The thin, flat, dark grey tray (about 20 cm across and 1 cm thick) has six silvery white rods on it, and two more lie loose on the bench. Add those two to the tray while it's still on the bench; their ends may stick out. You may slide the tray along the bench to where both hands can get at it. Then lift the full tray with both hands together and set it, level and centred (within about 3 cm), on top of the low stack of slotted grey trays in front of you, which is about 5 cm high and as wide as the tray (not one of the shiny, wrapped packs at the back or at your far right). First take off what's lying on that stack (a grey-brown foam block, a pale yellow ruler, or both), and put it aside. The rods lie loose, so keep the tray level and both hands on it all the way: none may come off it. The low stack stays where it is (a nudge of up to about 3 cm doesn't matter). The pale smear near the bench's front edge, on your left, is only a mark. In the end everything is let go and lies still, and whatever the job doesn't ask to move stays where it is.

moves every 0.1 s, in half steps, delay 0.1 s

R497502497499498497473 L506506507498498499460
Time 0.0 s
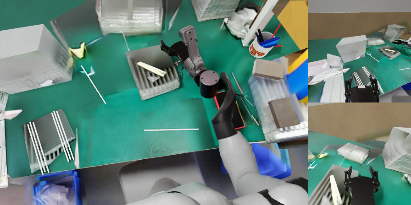C574 R509682368457528586590499545071e564674237 L373648266509559580599499489071e407653161

R495502496495496496473 L513512515496496500460
R492502492494494493483 L519514517496496500463
R490498493494494493500 L519512517496496498482e495490491
R488500493492492492500 L518514519496494498493e491486490
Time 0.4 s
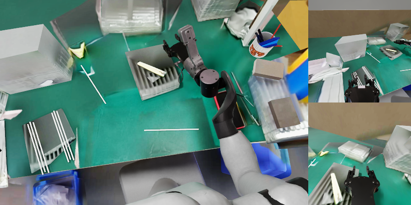C574 R508683367456532584588498547045e565674238 L376650269507561579600498492026e407653162

R488498493494492493500 L518520514493496501500
R490496493494492493500 L521518516494496499500
R491500491492492492500 L520514520494496499500
R490498493495494491500 L522512520496496500500
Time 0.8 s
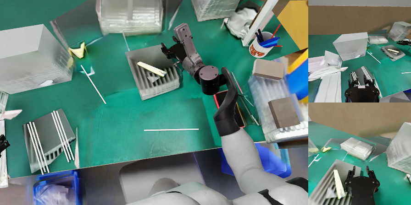C574 R506684365454540579586497552045e567673241 L379654272504564577600498497022e405652161

R488498493495494491500 L520512520496496500500
R489498491492492492500 L519520513491496500500
R491498491494492493500 L516522514491496500500
R490498493494492493500 L518520514493496501500
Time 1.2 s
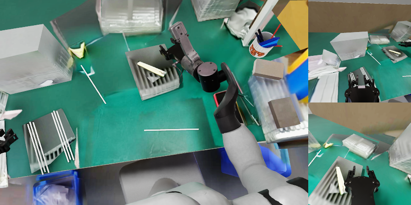C574 R504684363453546575583495556045e568672244 L383656277501566575600497501022e401646159

R490500493492492492500 L520518515494496499500
R490498493494494493500 L520518515494496499500
R490500493494494493500 L519516517494496499500
R489500491492492492500 L521514518496496500500
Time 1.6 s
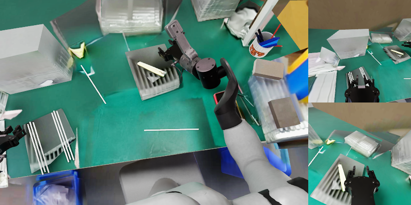C574 R503685361452553570580494560045e570671248 L386660280499569572600496505022e397643160

R492500494493492490500 L519514517496496500500
R492500494495492491500 L521514518494498499500e481488518
R490502493494494493500 L518514519496496500500e479486519
R491502491492494492500 L515514520496496500500
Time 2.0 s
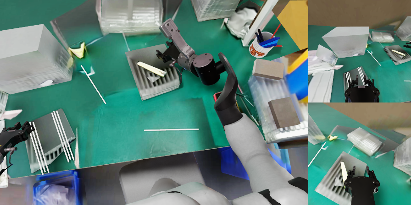C574 R501686359452559565576492564045e571670253 L390663283497572569600496509022e394642164

R491502491492492492500e514486528 L519514517496496500500
R493502495492492492500e515484531 L518512519496496500500
R495504496493494490500 L522512520496496498500e464454517
R492502494493494490500 L517512521496496500500e452432514
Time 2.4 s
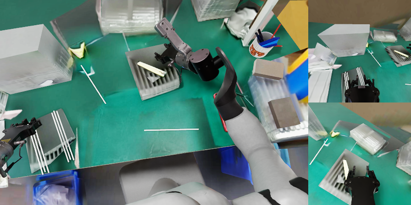C574 R499686358452565558573492568045e573667257 L394665287495574567599495513022e391641169

R491502491492492492500 L510518513492496503500
R492500494494492493500 L515516515494496499500
R492502494492494492500 L518514519496496500500e473464532
R492502492492494492500 L517512521496494500500e476468535
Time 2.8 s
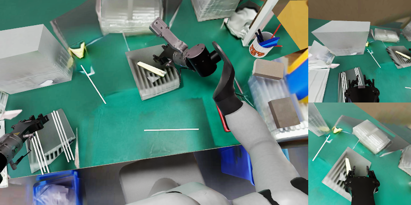C574 R497687356453571552569492572045e574665262 L397669291493577564599495516022e385633173

R492502494494494493500 L512514516493494501500
R492502492493494490500 L515510520496496500500
R492502492493492490500e554438561 L519510521496496498500
R504504500495494487500e545438557 L519512521496496498500
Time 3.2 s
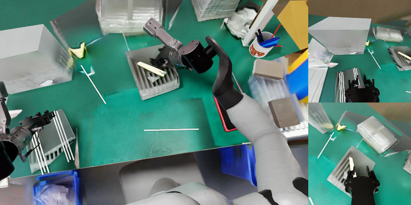C574 R494688353453576545565495576045e577660269 L400672294490579560598497521022e383633181

R502502501494494489500 L521512522496496498500e498510539
R496500498496494489500 L520512520496496498500e496502538
R496500498496494489500 L515512520496496500500
R497502497493492490500 L520514520496494500500
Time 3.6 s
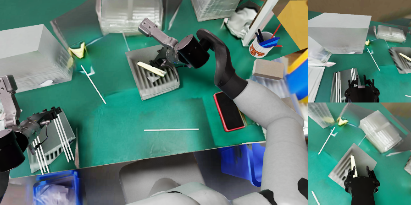C574 R493689351456581539561494579045e583650278 L403675298488581557597497525022e383636188

R498500499493494490500 L520514520496496498500e501504538
R496500498495494491500 L521514522497496497500e495494535
R496500498495494491500 L513512521496494500500
R496502494492494492500 L517512521494496499500
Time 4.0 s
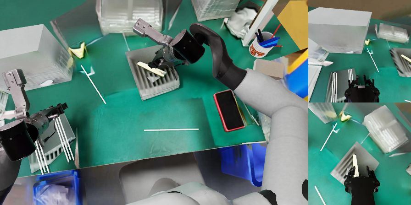C574 R492690349459585532556496583045e583642285 L407678301486583554596497529022e384638195

R498502499495494491500 L517514521496496498500
R496502498495494491500 L517514521496494498500e497490536
R495502496493494490500e492454529 L517516521495494498500e493482536
R495500496493494490500e489452530 L508512521496496500500
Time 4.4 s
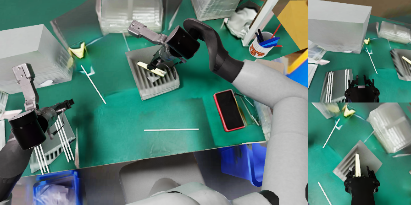C574 R490691347462589525552498585045e582635290 L410681305486585550595497532022e385640203

R497498501495494491500 L513514521496496500500
R496498500495494491500 L515516520496494500500
R493502495495494491500 L517516521496494498500e499482537
R493500497496494494500 L514514522496496498500e493472536
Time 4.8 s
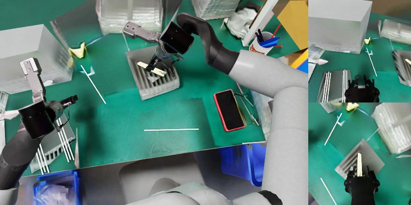C574 R489691346467592519548499588045e579627295 L413684309484587546593498536022e387641210

R495500496495496496500 L506512522496496500500
Re493466512 L512514523496494498500
Re497466512 L514516522496494498500
R505496509 L513516521496496498500e502478536
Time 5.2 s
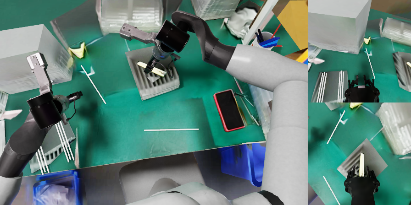C574 R488691344468594515546501589045e577622297 L415688314483589543592498540022e388638217

R504498506 L511516520495496498500e499470537
R502500505 L504512521495494502500
R503500503e499470508 L510514522496494500500
Re499462508 L514516522496496498500e509484535
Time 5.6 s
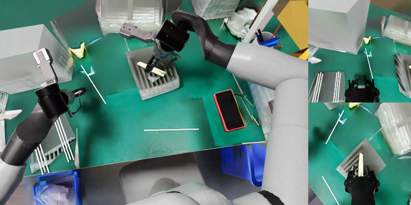C574 R488691345469594516546501589045e577620298 L418691318482590539590499543022e389635223

R507496510 L510516522496496498500e505476533
R502498505 L505512524496494500500
L507516523496494498500
Re498470505 L510516522496496498500
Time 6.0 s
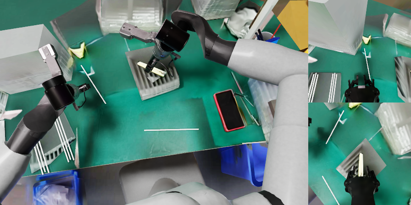C574 R488691345469594516546500589045e577615299 L420694322482592536589499546022e391633230

Re495464507 L508516521496496498500e512482532
R507496510 L510516522496494498500e511478533
R502496505 L503514523497494501500
L504508515
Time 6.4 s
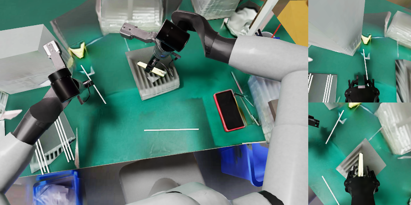C574 R488691345469594516546500589045e576611300 L422698326482593533587499550022e394632235

Re494476504 L503508512498498499500
Re493472506 L504510515496498498500
R504496506 L507512514e511488520
R500498504 L505510513498496499500e509486519
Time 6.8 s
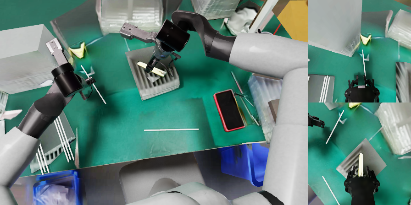C574 R488691345469594516546500589045e576608300 L423700329483594531586499551022e397632239

L499508513
Re492480503 L503508512498498499500
Re492476503 L502508510
R502498505 L502506510498498499500
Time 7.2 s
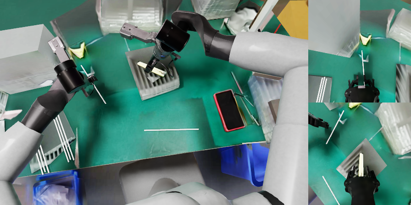C574 R488691345469594516546500589045e576606301 L423702331483594529585499553022e399630242

L502506510
L503504508
L503504508498498499500
Re492480503 L501504507
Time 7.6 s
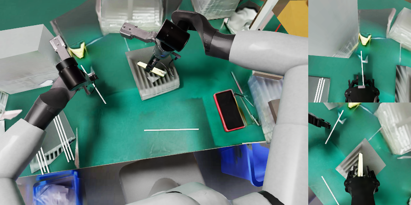C574 R488691345469594516546499589045e575605301 L424703333483594528584499554022e401631243

Re492478503 L501504507
R503496503 L502504505
L502504505
L502504505498498499500
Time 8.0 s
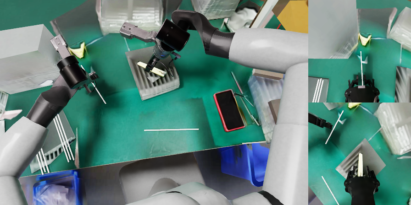C574 R488691346469594517546500589045e574602301 L424704334483595528584499554022e402631244

L499504506
L501502507
Re493484501 L501502507
Re493482501 L503504508
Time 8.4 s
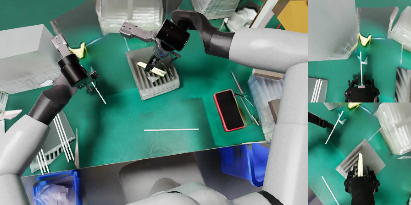C574 R488691345469594516546500589045e574602301 L424705335483595527583499555022e403631246

L501504507498498499500
L500502504
hold
hold
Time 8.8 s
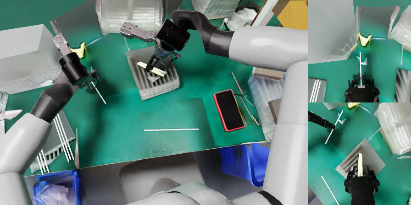C574 R488691346469594517546499589045e573600301 L424706336483595526583499556022e405631247

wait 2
R498510499 L499508502
R496520500 L498518504
R498530504 L497526501
R498532504 L498530499
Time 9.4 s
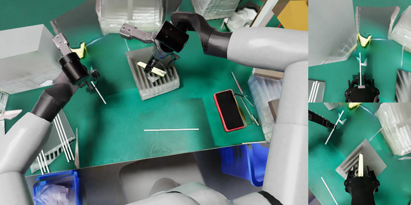C574 R487693346469594517546500589045e573601301 L424707337484595526583499556022e406631247

R502532501 L499530497
R503530499 L499528497
R503520499 L499518497
R502518501 L499516497
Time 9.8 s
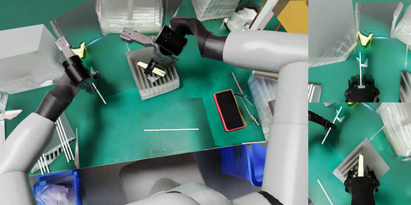C574 R487698346469594516546500589045e571603302 L424712337484595526583499556022e407633247

R503520503 L501518498
R504516500499500497490 L500518496499500502493
R503510499499500497490 L500512496499500502493
R503506499500500500483 L502510496500500500490
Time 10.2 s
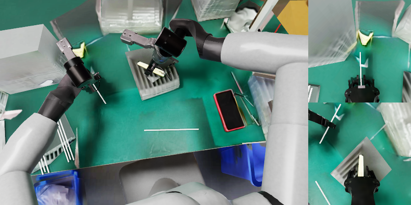C574 R487701346469594516546499589039e570604302 L424714337483595526583499556018e408634248

R503506499500500500488 L502512496500500500494
R504506500498500499485 L500510496500500500493
R504506500498500499491 L500510496
R504506500501502498488 L500508496497500501493
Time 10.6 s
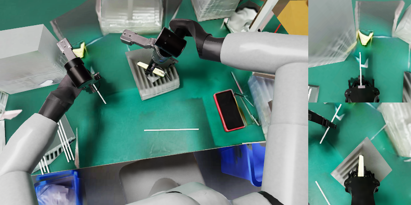C574 R487701346469594516545500589021e570604302 L424715337483595527583499556006e408634248

R504504500501502498490 L500508496
R504504500500500500491 L500508496
R504504500498500499491 L500508496
R504504500 L500508496
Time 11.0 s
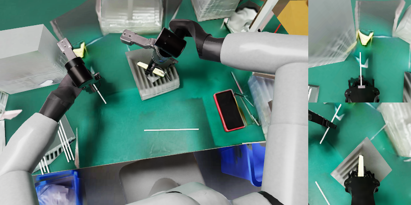C574 R487701346469594516546500589020e570604302 L424715337483595526583500556004e408634248

R504496500 L500500496
R504488500 L500492496
R504478502 L500484496
R502474505 L498478499
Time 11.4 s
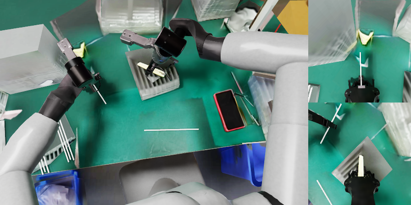C574 R487700345469594515545500589020e570604302 L424714337483595525583500556004e408634248

R502474505 L499476502
R502476505 L499476502
R502486505 L499482502e496504494
R501494503 L497488501e496506494
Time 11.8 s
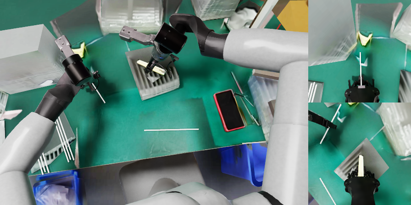C574 R487696346469594515545500589020e571602302 L424710337482595525583500556004e407632248

L501496498
R503498503 L501494498
R503498503 L499494497
R503498503 L498496499
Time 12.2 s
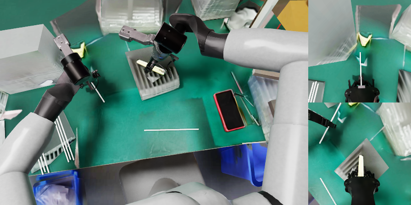C574 R487695345469594515545500589020e571602302 L424708337483595525583500556004e407633247

R503498503
R503498503
R503498503
R503498503
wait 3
R504500495502498501490 L500498489
R509500489 L501498478
R510500483500496500490 L500500471500502500497
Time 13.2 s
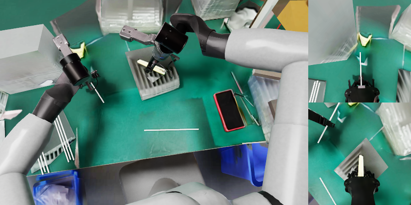C574 R488695345469594516545500589020e572601302 L424707335483595526583500556004e405633246

R510500483500494500490 L500502470
R513502481 L500502470
R513502481500496500490 L500502470501502498497
R510502483500494500490 L500502470
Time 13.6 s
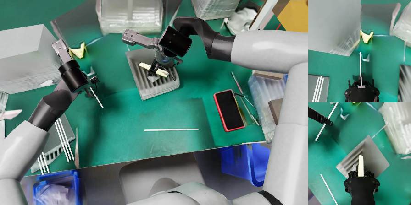C574 R490695342469594515542499591020e576601301 L424707330483595526584500555004e401633242

R510502483 L500502470
R511502481498496499490 L500500470500502500497
R513502481500494500490 L500500470
R513502481 L498502471e480488485
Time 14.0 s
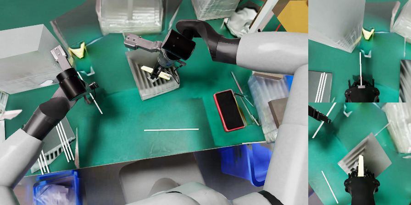C574 R492695338468594514539499592020e578600300 L424706324484595527585499553004e397633237

R513502481498496499490 L498502471498502499497e480486485
R510502483500494500490 L493498471
R511502481 L495500472
R512502479498496499490 L493504471
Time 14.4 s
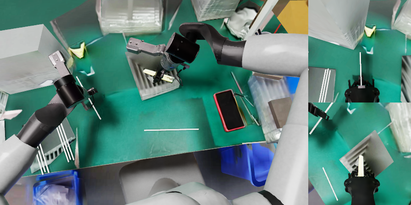C574 R494695335468594513536499593020e581600298 L423706318484595527585499552004e393632233

R512502483498494499490 L490504469500502500497
R513502481 L484504471
R513502481500496500490 L483504473e480484480
R511502481500494500490 L483504475497502501497e481482483
